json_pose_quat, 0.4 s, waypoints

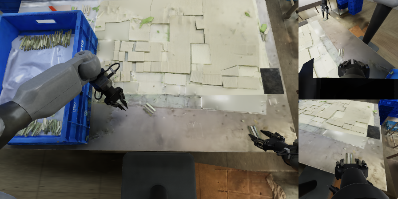R 384 -451 12, 48 15 -86, 29 -96 0, 60. L 487 155 67, -33 -37 -87, -75 66 0, 13. Camera 300 2 848, 28 5 -96, 2 -100 -5
{"right": {"position": [0.384, -0.451, 0.012], "rotation": [0.039, -0.955, -0.143, -0.257], "gripper": 0.060}, "left": {"position": [0.487, 0.155, 0.067], "rotation": [0.236, 0.398, -0.880, 0.105], "gripper": 0.013}}

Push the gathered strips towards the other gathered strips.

{"right": {"position": [0.384, -0.452, 0.011], "rotation": [0.039, -0.955, -0.143, -0.256], "gripper": 0.023}, "left": {"position": [0.487, 0.155, 0.066]}}
